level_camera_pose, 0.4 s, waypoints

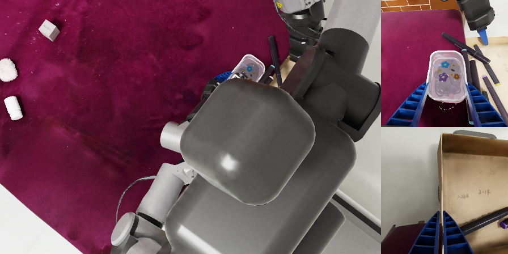R 337 1530 404, 30 83 -47, -63 -20 -75, 6. L 133 1466 346, 50 57 65, 79 1 -61, 62. Camera 1492, 0 99 15, 100 0 0
R584883351530583453437480425006 L533867336550557565579501439062

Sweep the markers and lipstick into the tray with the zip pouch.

R584883351530583453437480425000 L539867337551557564578500438051
